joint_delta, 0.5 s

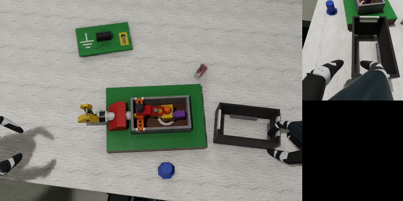R joints -39 -60 31 -1 5 11 42, 452 -243 95, -2 70 -71, 100 3 0, 30, tips -6 67 200, 0 114 197, -12 80 139, -35 88 135, -57 99 133. L joints -108 102 -129 -39 -49 1 21, 345 282 225, 14 -87 -47, 96 24 -16, 44, tips -16 74 181, -7 170 173, 5 111 123, 28 117 119, 51 127 115. Camera 196 -3 1006, 33 5 -94, 14 -99 0

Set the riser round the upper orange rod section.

R512513506502488495486496t500500500i500499500 L500500500500500500500505t500500500i500499500
